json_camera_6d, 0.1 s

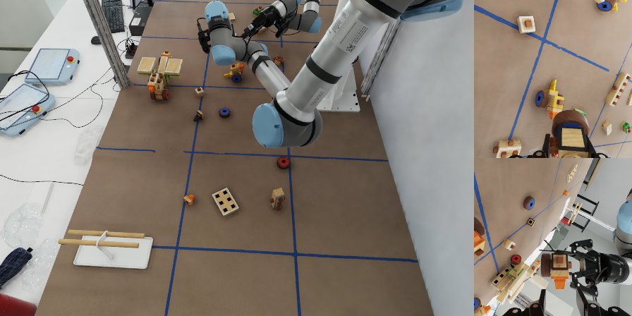R 38 -547 1318, -74 62 -24, 23 -11 -97, 45. L -27 -463 1290, 13 4 99, -29 -95 8, 43. Camera 1007, 0 -58 -82
{"right": {"position": [0.038, -0.547, 1.318], "rotation": [0.629, 0.775, 0.064, 0.229, -0.106, -0.968], "gripper": 0.045}, "left": {"position": [-0.027, -0.463, 1.290], "rotation": [-0.947, 0.299, 0.113, -0.292, -0.953, 0.078], "gripper": 0.043}}

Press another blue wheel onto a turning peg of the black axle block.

{"right": {"position": [0.038, -0.547, 1.318], "rotation": [0.629, 0.775, 0.065, 0.230, -0.106, -0.967], "gripper": 0.046}, "left": {"position": [-0.025, -0.465, 1.292], "rotation": [-0.943, 0.312, 0.117, -0.305, -0.949, 0.077], "gripper": 0.003}}
